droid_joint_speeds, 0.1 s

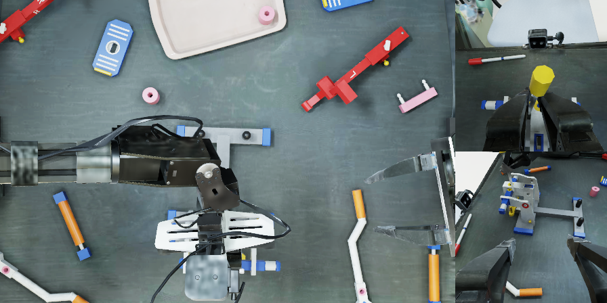R joints 7 -58 74 14 5 -13, -45 -209 185, -16 91 -39, 99 17 -1, 58. L joints 2 22 -1 -54 72 108, -149 0 154, -76 -10 -64, -6 99 -8, 4. Camera 3 6 871, 3 -2 -100, 0 -100 2

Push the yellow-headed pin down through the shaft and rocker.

[0.00, 0.00, 0.00, 0.00, 0.00, 0.00, 0.00, 0.03, 0.01, 0.06, -0.12, 0.01, 0.11, 0.96]
